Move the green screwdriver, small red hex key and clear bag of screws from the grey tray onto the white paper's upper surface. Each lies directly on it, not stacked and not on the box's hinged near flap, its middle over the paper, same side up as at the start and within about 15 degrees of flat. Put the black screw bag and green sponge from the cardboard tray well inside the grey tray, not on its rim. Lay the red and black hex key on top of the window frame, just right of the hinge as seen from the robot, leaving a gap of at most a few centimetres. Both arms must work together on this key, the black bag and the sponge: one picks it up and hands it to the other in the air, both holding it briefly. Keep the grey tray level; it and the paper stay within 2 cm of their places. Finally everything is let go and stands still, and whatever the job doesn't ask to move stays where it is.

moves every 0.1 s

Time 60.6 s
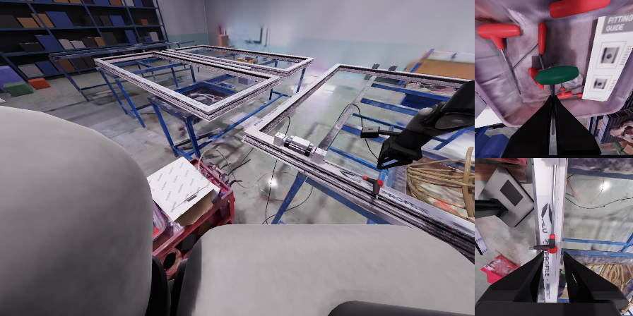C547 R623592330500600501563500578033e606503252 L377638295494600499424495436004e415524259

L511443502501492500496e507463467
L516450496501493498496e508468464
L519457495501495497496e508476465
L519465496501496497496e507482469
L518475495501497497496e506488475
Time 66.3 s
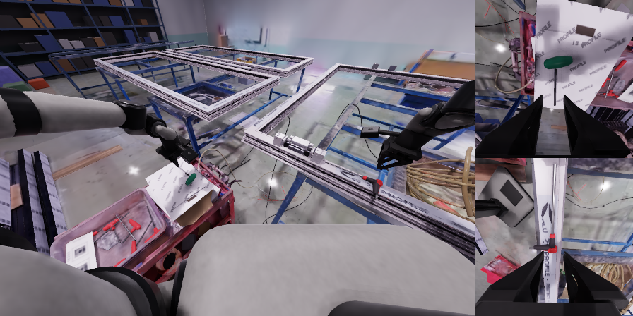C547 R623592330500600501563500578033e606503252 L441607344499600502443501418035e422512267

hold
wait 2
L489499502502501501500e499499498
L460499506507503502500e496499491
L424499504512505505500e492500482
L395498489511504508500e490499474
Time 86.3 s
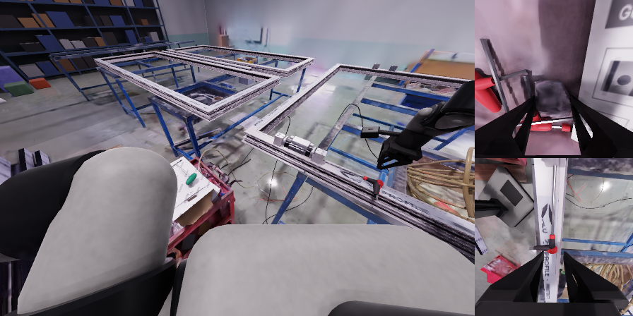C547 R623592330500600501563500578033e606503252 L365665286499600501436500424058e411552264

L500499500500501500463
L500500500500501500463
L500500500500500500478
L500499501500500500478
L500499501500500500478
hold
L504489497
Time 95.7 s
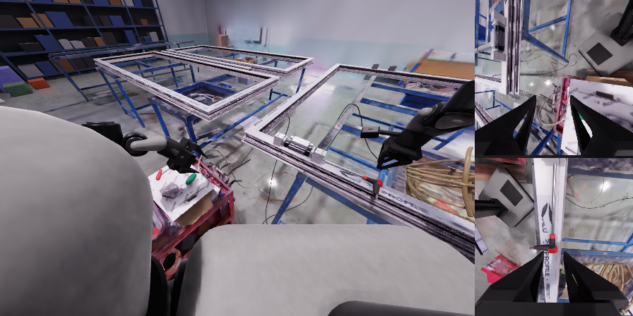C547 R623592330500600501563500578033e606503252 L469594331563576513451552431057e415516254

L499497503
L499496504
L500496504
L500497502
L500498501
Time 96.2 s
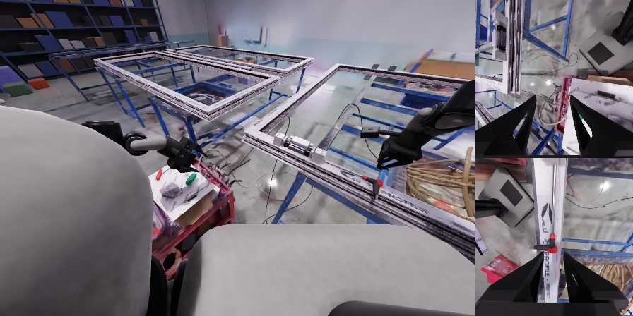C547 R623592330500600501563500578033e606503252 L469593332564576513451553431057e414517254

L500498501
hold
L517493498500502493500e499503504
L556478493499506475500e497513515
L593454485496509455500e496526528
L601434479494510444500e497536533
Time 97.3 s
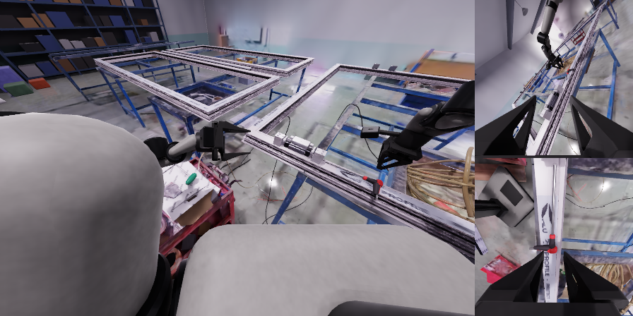C547 R623592330500600501563500578033e607503252 L508563326600500501500571429057e413532268

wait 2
B503496499
B505492498
B508488497
B509485497
B510483496
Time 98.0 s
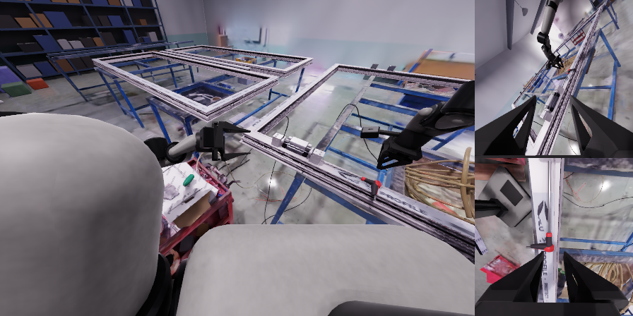C546 R625591330500600501564500576033e607502252 L510562327600500499499571429057e414531271

B510483496
B510483497
B510483497
B510484497
B510484497
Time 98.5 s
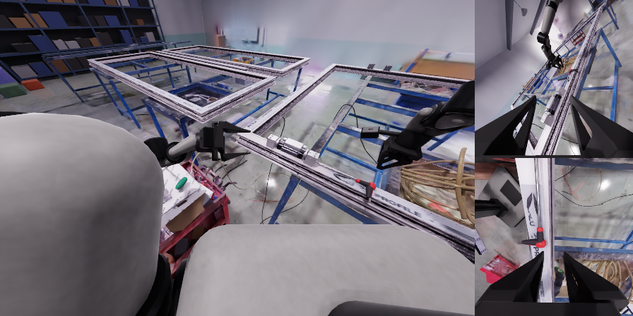C545 R626586327500600501564500577033e609497249 L511557324600500500500571429057e415526266

B510484497
B510483497
B510483496
B510483496
B510483496
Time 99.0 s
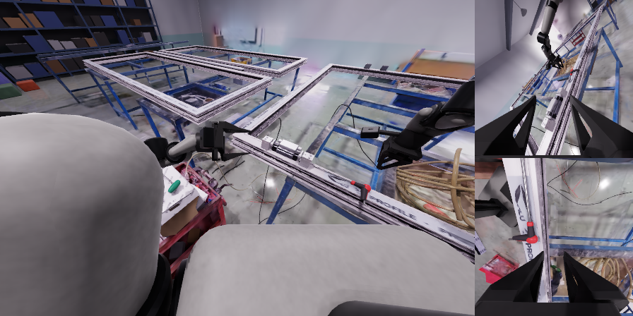C545 R626582328500600501564500577033e609493250 L511552325600500499499571429057e415521268

B510484497
B510484497
B510484497
B510484497
B510483496
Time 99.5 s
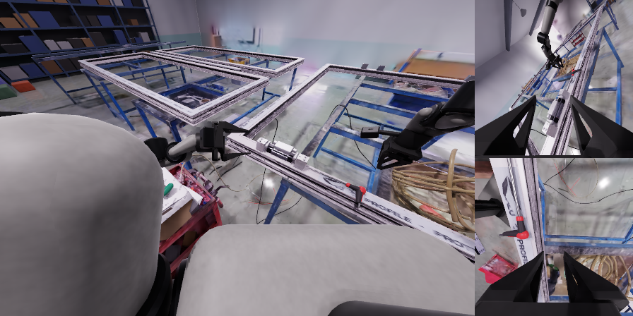C546 R624589326500600501564500577033e607500248 L510560323600500500500571429057e414529266

B510483496
B510483497
B510483497
B510484497
B510484496
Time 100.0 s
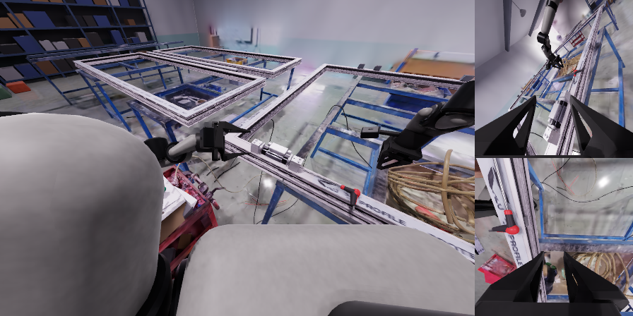C546 R624591323500600501564500576033e606502246 L509561321600500499499571429057e413530265

B510484496
B510484497
B510483497
B511483497
B511483497
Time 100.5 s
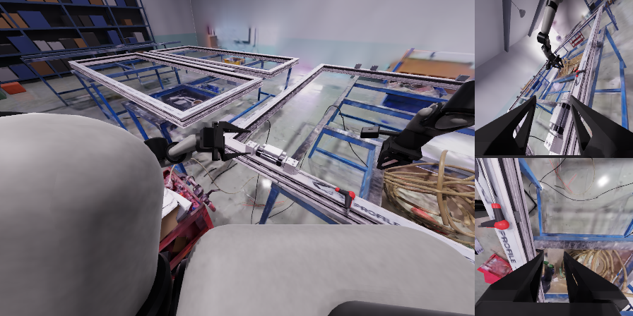C546 R623588324500600501564500577033e605499246 L508558320600500500500571429057e412527262

B508488498
B505492499
hold
hold
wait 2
R502501500501502500500e500500501
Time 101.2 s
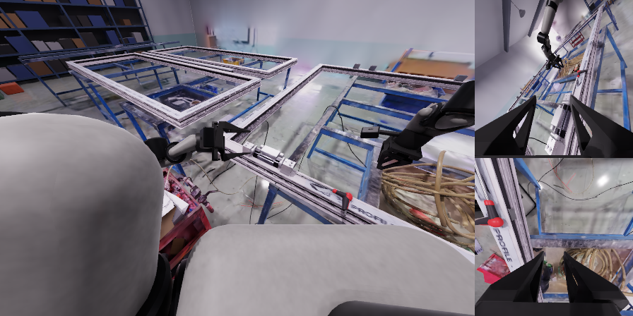C546 R625591327500600501564500577033e608502249 L510561324600500500500571429057e414530266

R509503500502509501500e502501502
R519507498503519501500e503504504
R530510493503528501500e505506505
R536513487502534501500e506507505
R539516478500537500500e506508506
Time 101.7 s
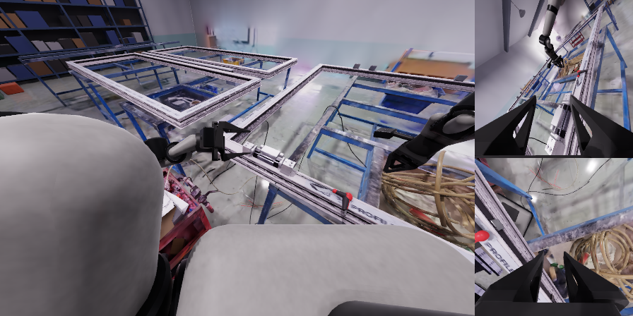C546 R636595325499600506590498544033e609504251 L510561324600500500500571429057e414530266

R538518468496539500500e506509506
R533517460493538500500e507509505
R527514458491535500500e506509505
R519512457489530501500e505508504
R513508462490525501500e505507503
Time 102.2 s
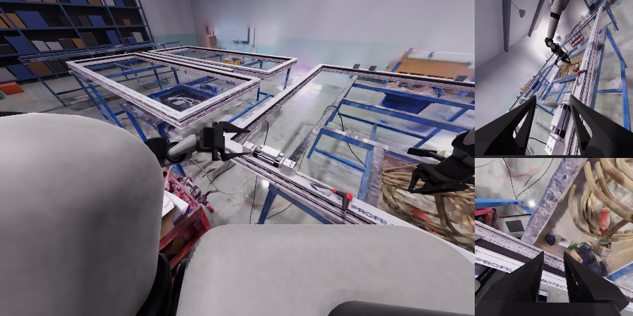C546 R649602306498600493599501484033e612509254 L510561324600500500500571429057e414530266

R507505471492518501500e504505502
R505502481494511501500e502503501
R502500492497505500500e501501501
R501499498
hold
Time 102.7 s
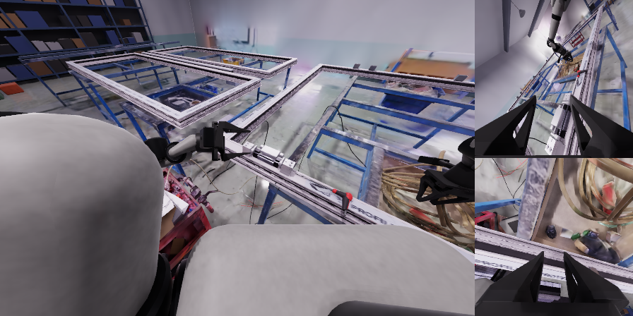C546 R650603300496599488596500471033e613510254 L510561324600500500500571429057e414530266

R501499498
R501500498
R501499498
hold
hold
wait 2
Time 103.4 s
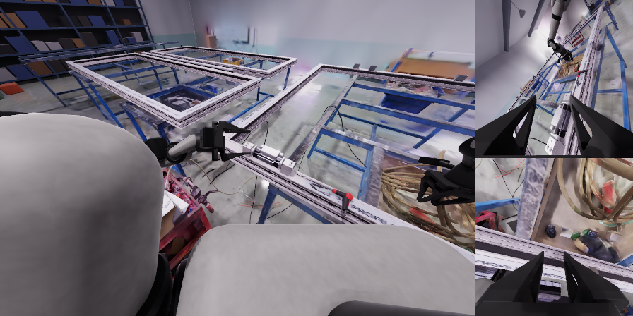C546 R650603299496599487596500471033e613510254 L510561324600500500500571429057e414530266

R500499500501500500540 L500499500500500500533
R500500500500500500540 L500499500500500500533
R500500501500499500525 L500499500500500500519
R500500501500499500506
hold
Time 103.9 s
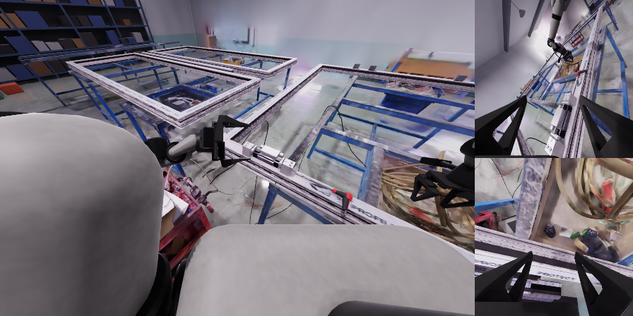C546 R651603299497599487595499470072e613511255 L510561324600500500500571429089e414530266

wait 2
R498508499500502502500e501503504
R494532496499507506500e503513514
R491560491498513509500e505527526
R489579483497516509500e506539532
R492582475496518506500e505545528
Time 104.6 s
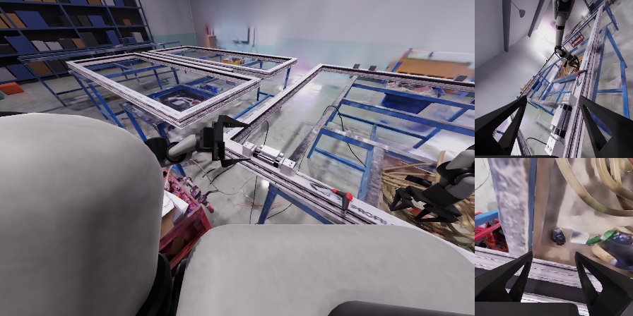C546 R647627296482598489587511452072e615521263 L510561324600500500500571429089e414530266

R497572470495517503500e503543521
R499547476496511501500e502530512
R500519489498504500500e500513505
R501503499
R502499502
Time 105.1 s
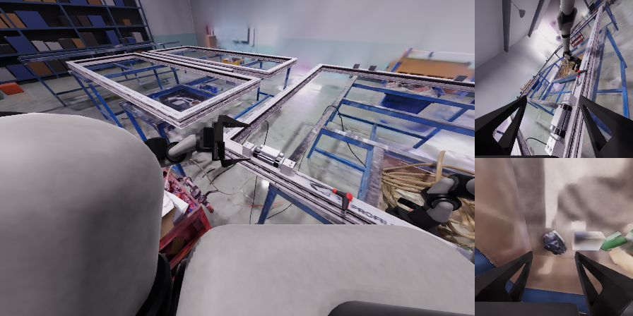C546 R647644288478597487579510440072e616532268 L510561324600500500500571429089e414530266

R501498501
R501498501
hold
R501499501
R501499501
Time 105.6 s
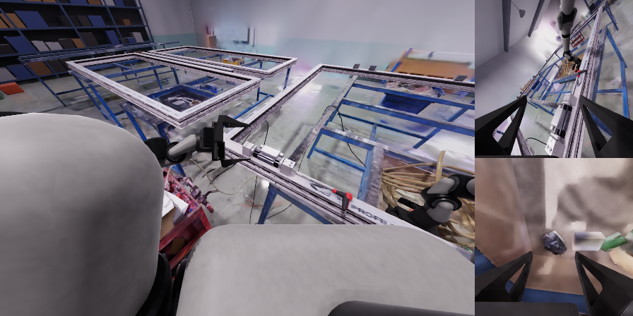C546 R647644288478597487579510440072e615533269 L510561324600500500500571429089e414530266

hold
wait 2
R497508496496498500500e498508507
R488529485488494501500e493528520
R476546475481491503500e488545528
R471544471482492505500e488543522
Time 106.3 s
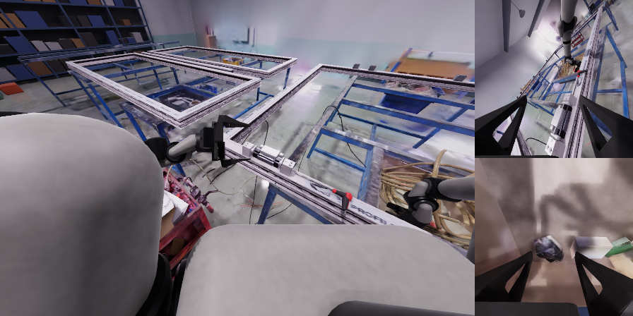C546 R646654284482594472584500445072e613541275 L510561324600500500500571429089e414530266

R479524483491496505500e494523510
R484511492496499504500
R491503498
R494501499
R493501499
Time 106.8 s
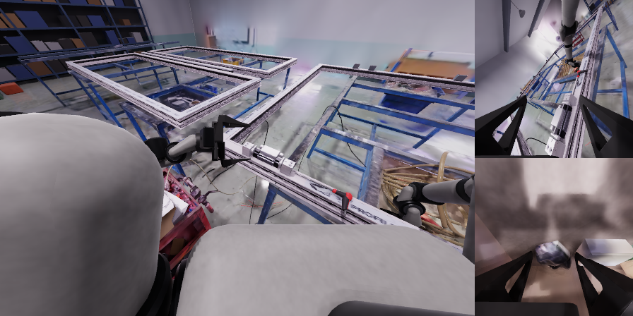C546 R643658281481592466585499448072e612546277 L510561324600500500500571429089e414530266

R493502499
R496501499
R496501499
R497501499
R497501499
R497501499
R498501499
R497501499
R498501499
R497501499
R498501499
R498500499
R498501499
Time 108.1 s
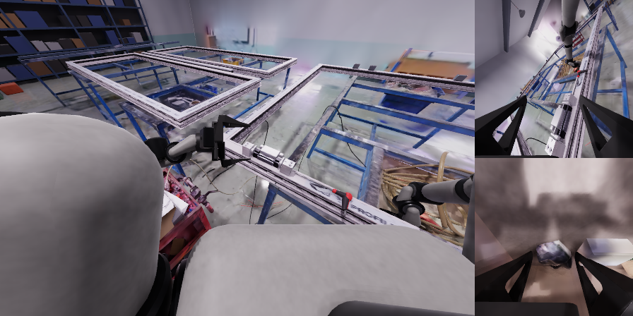C546 R639654278480592466585499447072e608542274 L506557320600500500500571429089e411526263

R498501499500500501460
R498501499500500501460
R501500496499499500467
R502500496499499500470
R502500497500500500470
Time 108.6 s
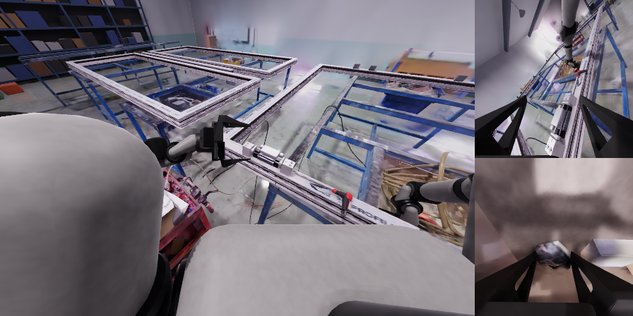C546 R641658281479592466585500447057e611546277 L510561324600500500500571429089e414530266

R501500498500500499470
R501500497
R501500497
R501500497
R501500498
R501500498
R501500498
R501500498
R501500498
R501500498
R506491503503501499490e504490495
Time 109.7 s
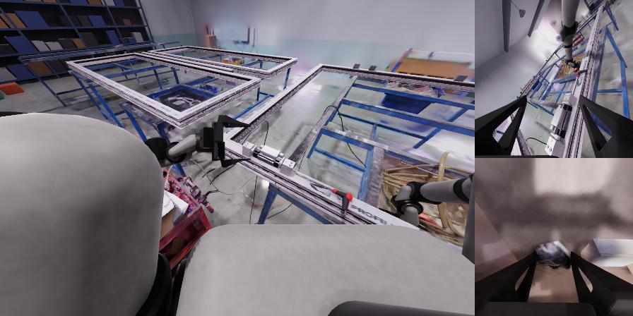C546 R641658281478592466585500447057e612545276 L510561324600500500500571429089e414530266

R516471515512505498490e510469483
R522453526519509497490e514452472
R528450527518509495490e511454473
R520469516510505496490e505474485
R507488508504501498490
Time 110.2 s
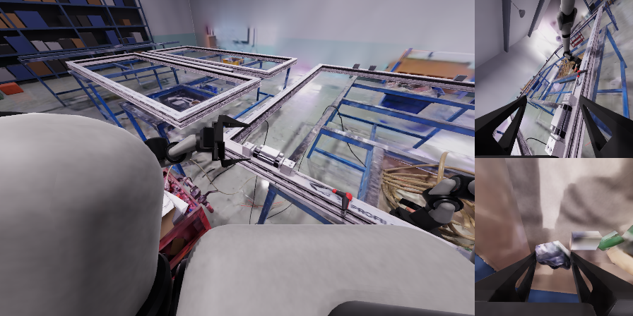C546 R644640284478597487579509440057e612528265 L506557320600500500500571429089e411526263

R499497506
R503496505
R504495504
R504495504
R504496502
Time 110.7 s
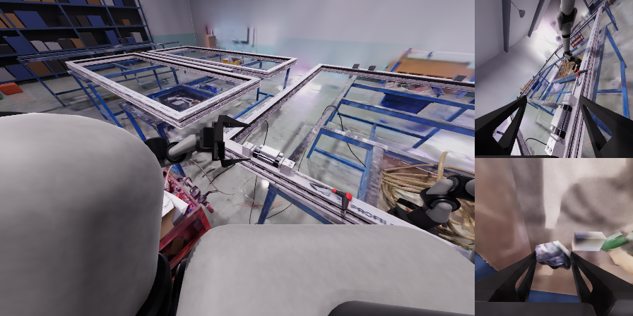C546 R643640285478597487580510440057e612528265 L506557320600500500500571429089e411526263

R502497501
R501497501
R501498502
R500498501
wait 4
R501488502499501500490e500493498
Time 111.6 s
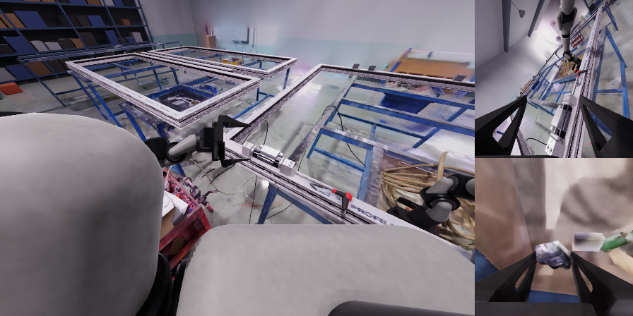C546 R643640285479597487580510441056e612526264 L506557320600500500500571429089e411526263

R504459507499502500490e501478489
R505425510500504501490e501461476
R507404511502504500490e499453465
R505409504502502500490e498459463
R501439499e497474473
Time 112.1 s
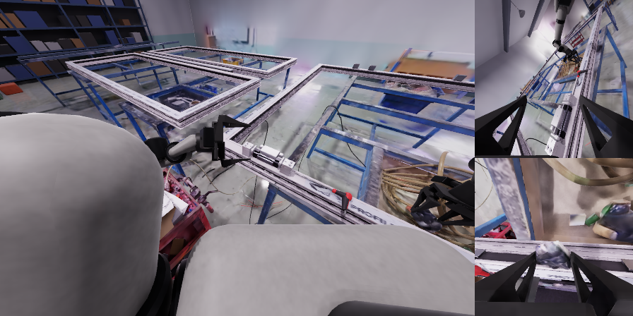C546 R645604288478597488577510438056e612511253 L506557320600500500500571429089e411526263

R501474498e498488488
R499494496
R497500497
R498500498
R498500498
R498499498
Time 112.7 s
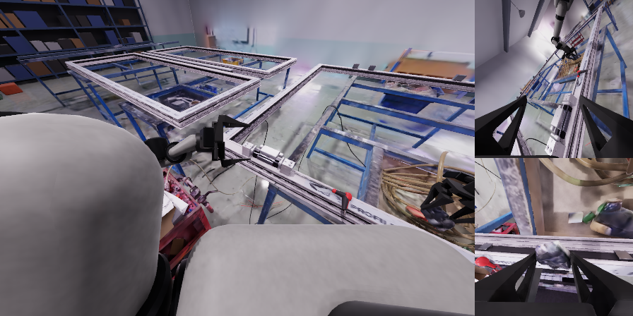C546 R645600287478597489577510437056e612509250 L506557320600500500500571429089e411526263

hold
hold
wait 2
R498500505502499500490e500499500
R491502518506496501490e499498501
R481505537512491502490e499498503
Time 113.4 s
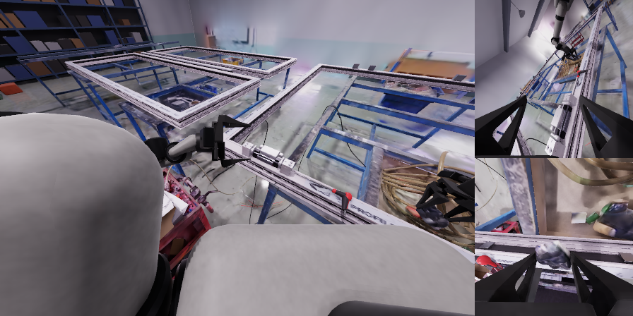C546 R642601290477597491579514441056e611509250 L506557320600500500500571429089e411526263

R469505557518486503490e498497505
R454501570523482505490e497496506
R439494578527478507490e496495507
R422486578529474510490e495494507
R405476574530470513490e495494508
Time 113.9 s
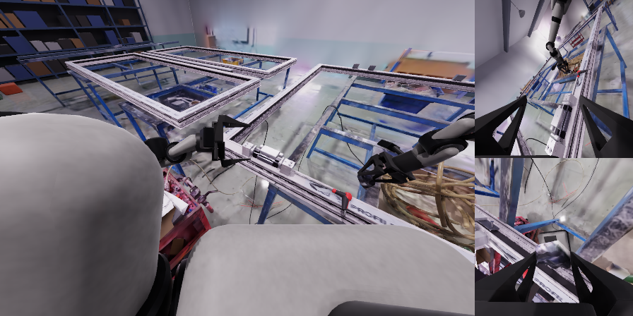C546 R611600326461590521590542486056e610507253 L506557320600500500500571429089e411526263

R390465563531466516490e494493509
R381456546530463518490e493492508
R377449523528461519490e493491508
R379446501525460519490e493491507
R388447480522461518490e493491506
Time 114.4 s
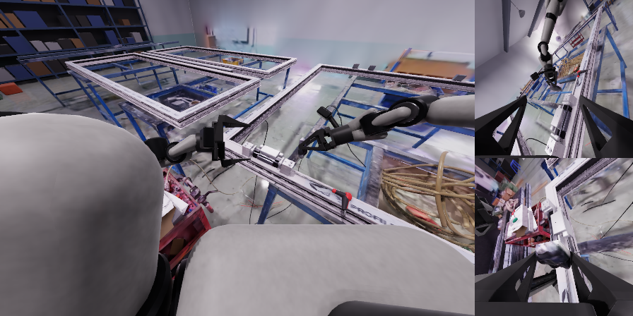C546 R550577340420557518554556563056e607504257 L506557320600500500500571429089e411526263

R403450466519463517490e493491505
R420457457515466515490e493492504
R440465458512471512490e494493504
R459474464509478509490e496494502
R478484477505487506490e497496500
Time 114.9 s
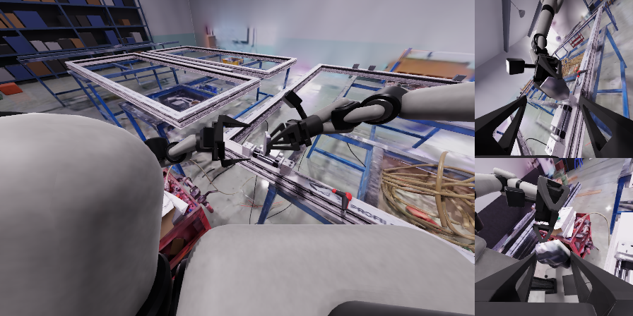C546 R517560321409537484503546589056e604501259 L506557320600500500500571429089e411526263

R493493491502495502490e499497499
R499497498
R500498499
R500498499
R500498499
R500498499
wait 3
R484497502502500501490e497499508
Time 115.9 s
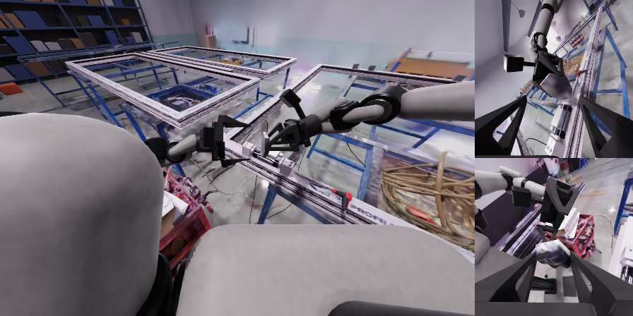C546 R515559320409537482501544590056e603501260 L506557320600500500500571429089e411526263

R456494504506500500490e490499523
R446492502506499500490e487499528
R466491499504498501490e492499517
R491496502
R501499505
